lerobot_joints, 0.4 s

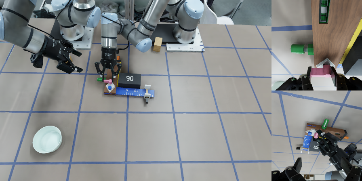R joints 71 -95 117 -89 -55 53, 409 -209 217, -13 66 -74, -98 -19 0, 87. L joints -140 -121 -119 0 116 141, 390 -108 57, 63 -6 -78, 6 100 -3, 45. Camera 891 -2 803, -51 5 -86, 1 100 5
{"right_j1.pos": 71.2, "right_j2.pos": -94.8, "right_j3.pos": 116.7, "right_j4.pos": -88.9, "right_j5.pos": -55.3, "right_j6.pos": 52.8, "right_grip.pos": 99, "left_j1.pos": -139.7, "left_j2.pos": -120.9, "left_j3.pos": -119.4, "left_j4.pos": -0.3, "left_j5.pos": 116.4, "left_j6.pos": 140.7, "left_grip.pos": 51}

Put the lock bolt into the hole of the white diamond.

{"right_j1.pos": 71.2, "right_j2.pos": -94.8, "right_j3.pos": 116.7, "right_j4.pos": -88.9, "right_j5.pos": -55.3, "right_j6.pos": 52.8, "right_grip.pos": 100, "left_j1.pos": -139.6, "left_j2.pos": -121.5, "left_j3.pos": -119.4, "left_j4.pos": 0.2, "left_j5.pos": 116.3, "left_j6.pos": 140.7, "left_grip.pos": 6}
